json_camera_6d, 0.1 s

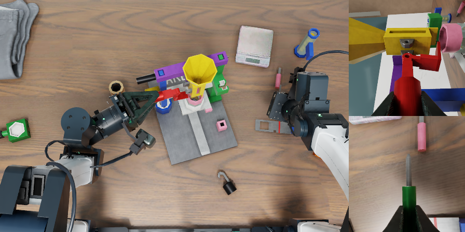R 279 -35 896, -5 -24 97, 97 24 11, 11. L -47 -43 777, 86 -48 15, 0 28 96, 22. Camera 925, 0 -33 -95
{"right": {"position": [0.279, -0.035, 0.896], "rotation": [0.256, -0.941, -0.220, 0.966, 0.238, 0.106], "gripper": 0.011}, "left": {"position": [-0.047, -0.043, 0.777], "rotation": [0.506, 0.827, -0.244, -0.004, 0.285, 0.959], "gripper": 0.022}}

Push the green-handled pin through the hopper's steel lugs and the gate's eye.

{"right": {"position": [0.250, -0.015, 0.883], "rotation": [0.295, -0.940, -0.171, 0.942, 0.256, 0.219], "gripper": 0.000}, "left": {"position": [-0.047, -0.043, 0.777], "rotation": [0.506, 0.827, -0.246, -0.003, 0.287, 0.958], "gripper": 0.000}}
